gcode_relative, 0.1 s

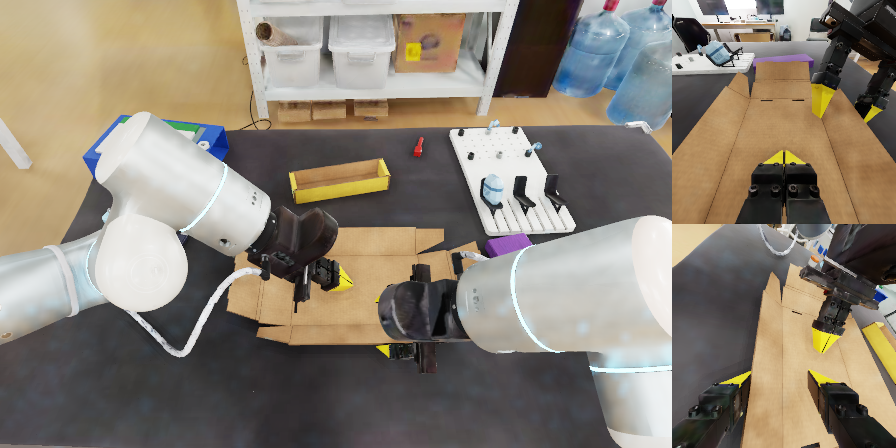R 484 -35 28, 34 50 -80, 92 -2 39, 60. L 560 27 17, -2 -68 -74, -100 3 -1, 0. Camera 173 35 595, 67 0 -75, -1 -100 -1

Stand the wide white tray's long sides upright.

T1 G91 G1 X6.2 Y-0.3 Z1.5 A-0.1 B3.4 C-0.1 S58.8
T2 G91 G1 X0.4 Y0.1 Z0.0
